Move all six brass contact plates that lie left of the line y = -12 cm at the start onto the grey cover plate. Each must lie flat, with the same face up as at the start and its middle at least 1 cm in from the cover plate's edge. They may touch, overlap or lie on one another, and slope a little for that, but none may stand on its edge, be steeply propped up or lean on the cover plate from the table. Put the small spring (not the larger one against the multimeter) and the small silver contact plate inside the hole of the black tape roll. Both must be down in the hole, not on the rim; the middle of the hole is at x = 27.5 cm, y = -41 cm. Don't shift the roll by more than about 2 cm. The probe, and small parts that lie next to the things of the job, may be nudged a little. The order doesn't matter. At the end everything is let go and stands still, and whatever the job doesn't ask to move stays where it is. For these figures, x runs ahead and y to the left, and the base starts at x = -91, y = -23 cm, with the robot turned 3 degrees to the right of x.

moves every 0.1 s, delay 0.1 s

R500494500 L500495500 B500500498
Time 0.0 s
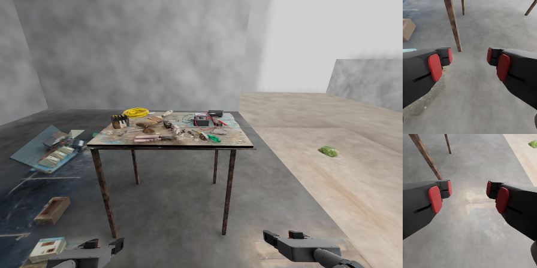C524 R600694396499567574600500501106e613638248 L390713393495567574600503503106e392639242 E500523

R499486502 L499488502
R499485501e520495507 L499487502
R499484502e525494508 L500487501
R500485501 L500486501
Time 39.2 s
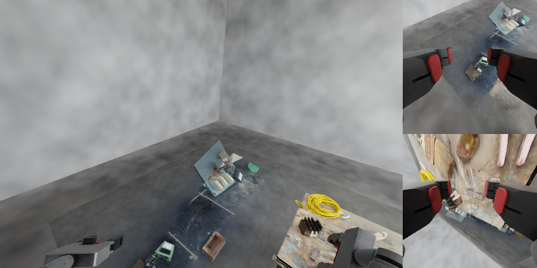C523 R645689371527581553444558441106e656613258 L392706395496567574600503503106e397638244 E500523

R495500496
R493500494
R492500494
R493500495
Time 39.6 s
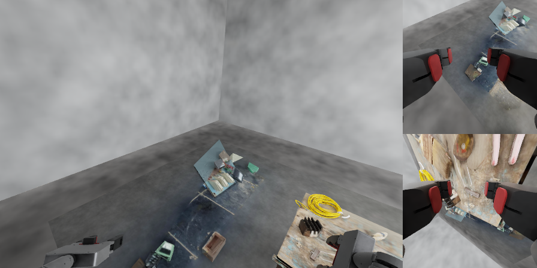C523 R642689368527581553444558441106e655614257 L392706395496567574600503503106e397638244 E500523

R494500495
R494500495e495506496
R495500496e494507496
R495501496
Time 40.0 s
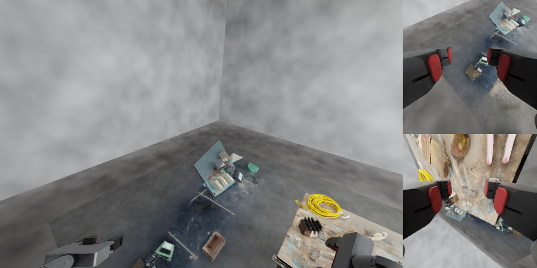C523 R640690366527581553444558441106e653615256 L392706395496567574600503503106e397638244 E500523

R495500497
R496500498
R497500498
R497500497
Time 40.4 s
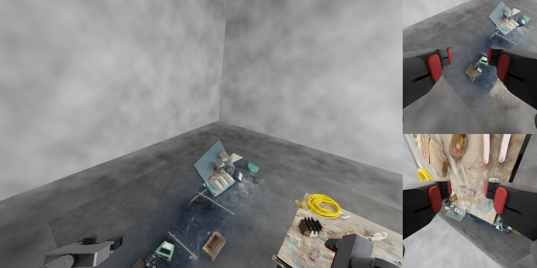C523 R638690365527580553444558441106e652616256 L392706395496567574600503503106e397638244 E500523

R496500497
R496500498
R497500498
R497500498e494506496
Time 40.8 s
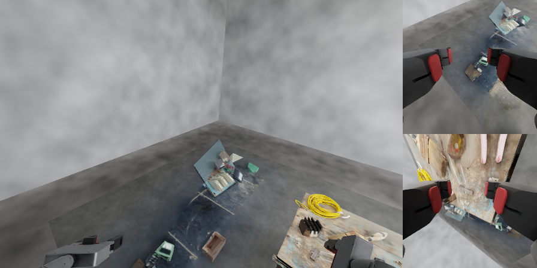C523 R637690364527581553444558441106e652617256 L392706395496567574600503503106e397638244 E500523

R497500497e493507495
R496500497
R496500498
R497500498
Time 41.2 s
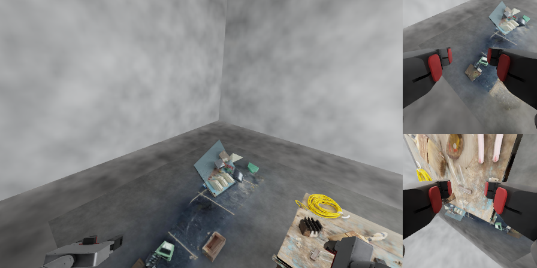C523 R636690363527581553444558441106e650619254 L392706395496567574600503503106e397638244 E500523

R498500498
hold
hold
hold
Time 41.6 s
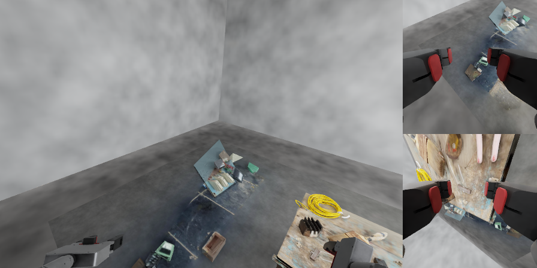C523 R635690362526581553444558441106e649619254 L392706395496567574600503503106e397638244 E500523

hold
R496500497
R493500494
R496497496
R499494499
R500493500
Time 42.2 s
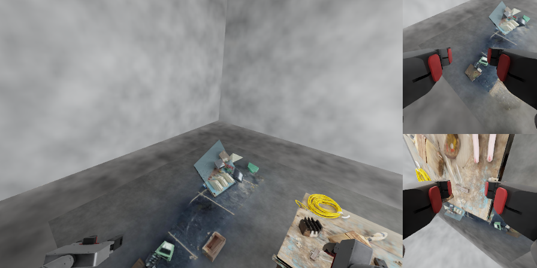C523 R634689360526581553443557441106e649620254 L392706395496567574600503503106e397638244 E500523

R500492500e495504500
R496494496500501498500e487509501
R492498491500502496500
R490499490500502496500
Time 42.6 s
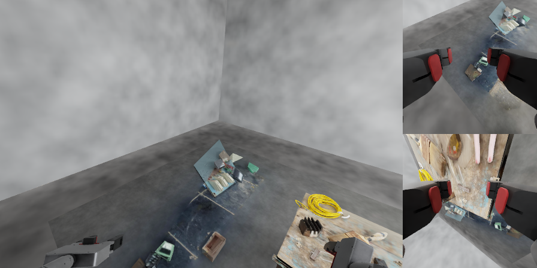C523 R633687359529580552444558441106e645622255 L392706395496567574600503503106e397638244 E500523

R490498491500502496500
R491498490500502495500
R491498490500502495500
R493498493500501497500e481509501
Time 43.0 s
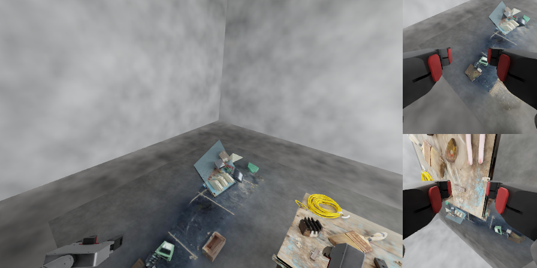C523 R628687354535579551446562442106e638625257 L392706395496567574600503503106e397638244 E500523

R497504496500501498500e487508494
R500511496501501498500
R500512496501501497500
R500512496501501497500
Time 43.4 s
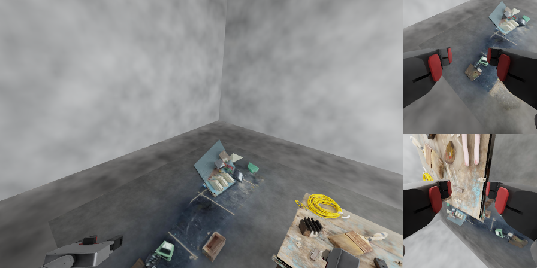C523 R627690352540577551448564444106e633628256 L392706395496567574600503503106e397638244 E500523

R500511496
R500510497501501498500
R500509497
R500508497501501498500
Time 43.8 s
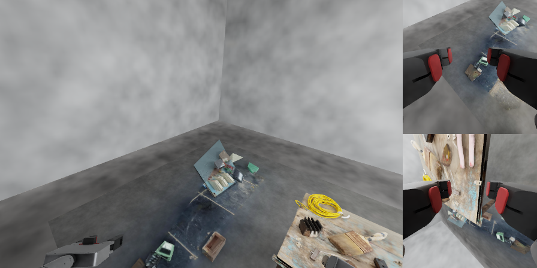C523 R627694350542575551449566445106e632629254 L392706395496567574600503503106e397638244 E500523

R500507498e493504493
R499504499
R500504499
R500505499500500499500
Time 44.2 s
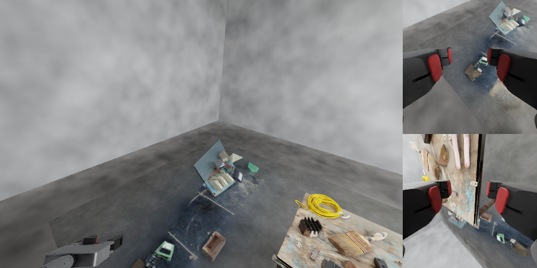C523 R626697349543574552449567446106e630631251 L392706395496567574600503503106e397638244 E500523

R500505498
R500504499501500499500
R500504499
R500503499500501499500
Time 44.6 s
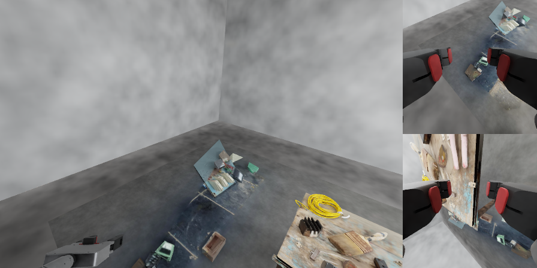C523 R627699349545573552450568447106e630631251 L392706395496567574600503503106e397638244 E500523

R500503499
R500503499500500499500
R500503499
R500503500
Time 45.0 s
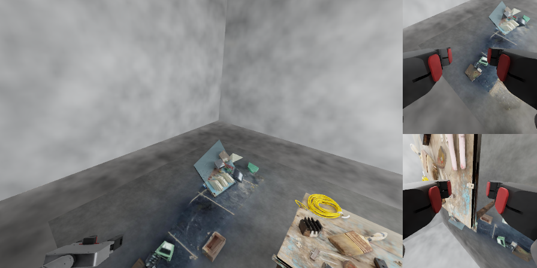C523 R627701348546572551451569447106e629631250 L392706395496567574600503503106e397638244 E500523

R500503499501500499500
R500503499
R500503499
R500503499
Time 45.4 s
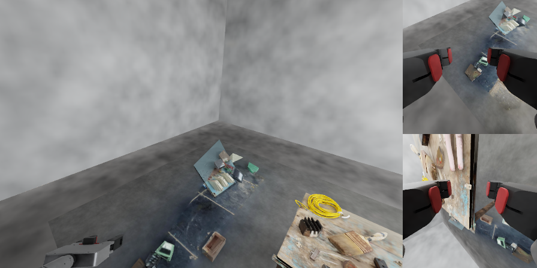C523 R627702347547572552451570448106e628631250 L392706395496567574600503503106e397638244 E500523

R500503500500501499500
R500503500
R499501500
hold
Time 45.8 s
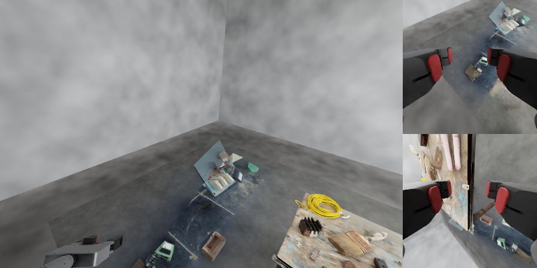C523 R626704347548571551451570448106e628632250 L392706395496567574600503503106e397638244 E500523

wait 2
R501499501501500500460
R502499502501500500460
R501500501500500500460
R501500500500500500460
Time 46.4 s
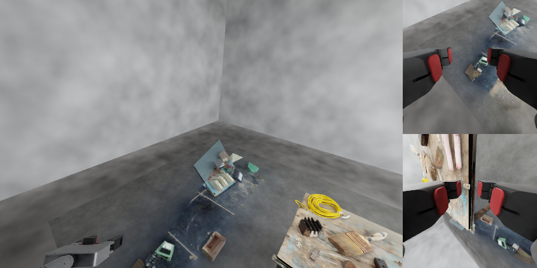C523 R627703348548571552451571449015e628632249 L392706395496567574600503503106e397638244 E500523

hold
hold
R500500500500500500494
R500500500500500500483
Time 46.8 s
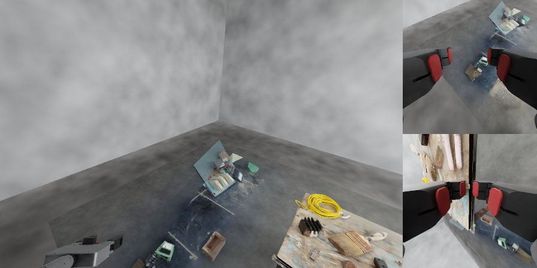C523 R627703348548571552451571449003e628632249 L392706395496567574600503503106e397638244 E500523

hold
hold
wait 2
R500494500
R499488499
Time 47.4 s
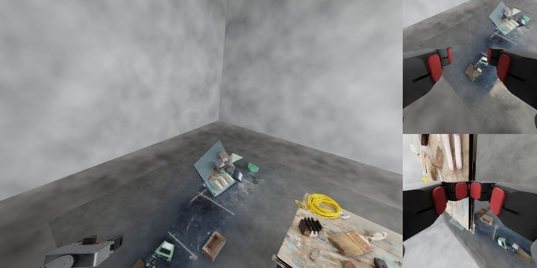C523 R627703348548571552451570448002e628632250 L392706395496567574600503503106e397638244 E500523

R499486499
R499487499
R500487500
R501487500
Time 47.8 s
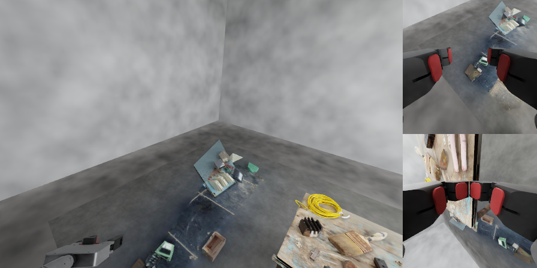C523 R627697347548571552451571448002e628632251 L392706395496567574600503503106e397638244 E500523

R501486501
R500486501
R500486500
R501489500
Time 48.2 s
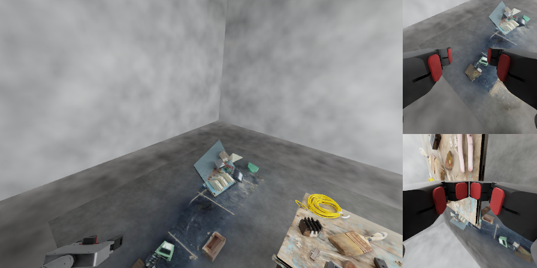C523 R627692347548571552451571449002e627631252 L392706395496567574600503503106e397638244 E500523

R501495500
hold
hold
hold
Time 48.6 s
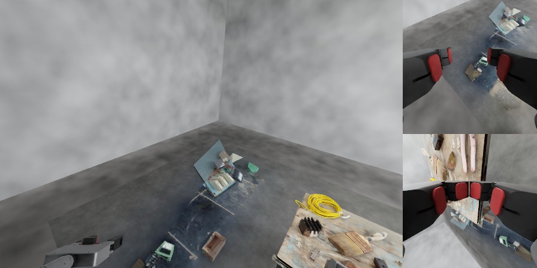C523 R627690347548571552451571449002e628631253 L392706395496567574600503503106e397638244 E500523

R502498506499499502540
R504496511499498504540
R505495512500497504540
R505495511500498504540
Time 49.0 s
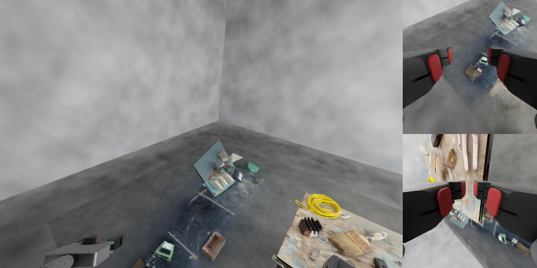C523 R628689350544573552450568447055e630630254 L392706395496567574600503503106e397638244 E500523

R505496510499498504538
R504497510499498504535
R503497509499499504507e503499498
R503497507500499503500e501501497
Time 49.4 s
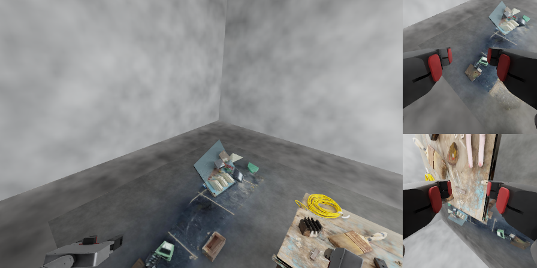C523 R630688354538576552447564445106e635628254 L392706395496567574600503503106e397638244 E500523

R503497506500499502500
R502498506499499502500
R502498506500499503500
R502497505
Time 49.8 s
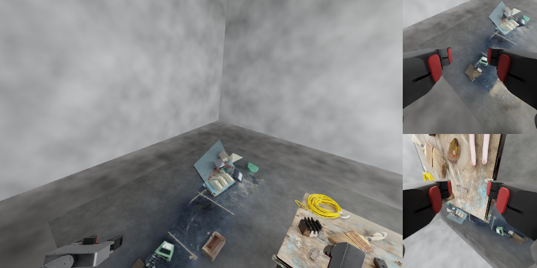C523 R631687357534578552446562443106e636628254 L392706395496567574600503503106e397638244 E500523

R502498504500499502500
R502499504
R502499504499499501500e497502498
R501498504e496503498
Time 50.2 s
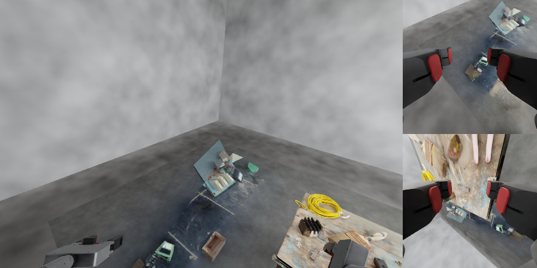C523 R632686359531579553445560442106e638627254 L392706395496567574600503503106e397638244 E500523

R500498503500499502500
R501499503
R502499503500500501500
R502499504500500502500
